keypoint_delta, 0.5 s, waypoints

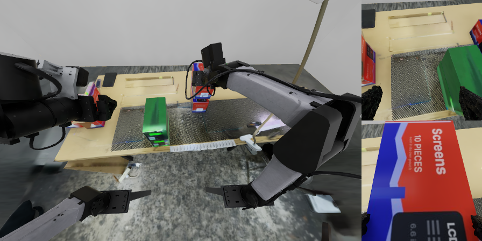R 123 353 475, -1 64 77, 100 4 -1, 87. L -259 256 225, 5 63 77, 100 0 -7, 94. Camera 566, 1 85 53, 100 -1 0

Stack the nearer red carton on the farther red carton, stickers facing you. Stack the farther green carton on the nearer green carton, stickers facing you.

R496512512525523482492513482 L498501499510501494502503499
